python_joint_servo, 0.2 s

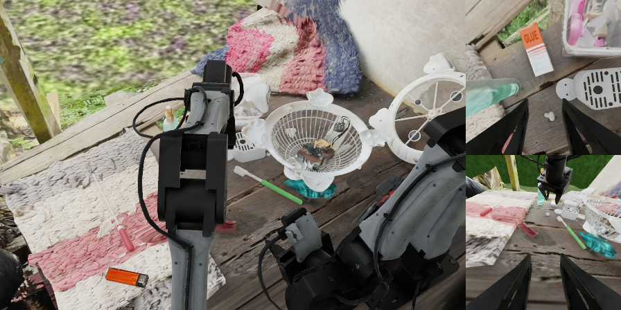R joints 86 78 19 -10 68 62, 168 -49 74, 93 7 -35, 11 -99 10, 44. L joints -35 134 112 -45 -9 -6, 464 -59 56, 41 -9 -91, -42 -90 -10, 51. Camera -227 280 896, 57 -33 -75, -51 -86 -1
right.servo_j([1.509, 1.366, 0.333, -0.178, 1.188, 1.078])
right.gripper.move(0.044)
left.servo_j([-0.606, 2.341, 1.951, -0.784, -0.164, -0.112])
left.gripper.move(0.051)

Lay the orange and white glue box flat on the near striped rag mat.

left.servo_j([-0.604, 2.363, 2.002, -0.690, -0.166, -0.061])
left.gripper.move(0.056)
